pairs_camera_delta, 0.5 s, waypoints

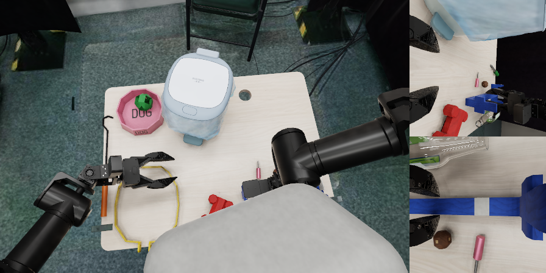R 271 179 875, 21 28 94, -14 -94 31, 31. L -102 105 841, 91 -5 41, 19 93 -31, 56. Camera 914, 0 -31 -95

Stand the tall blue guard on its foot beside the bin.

R: position x=+0 y=-1 z=+0 grip=-31 | L: position x=-1 y=-2 z=+0 rotation rx=+0.2 ry=-0.2 rz=-0.1 grip=+1
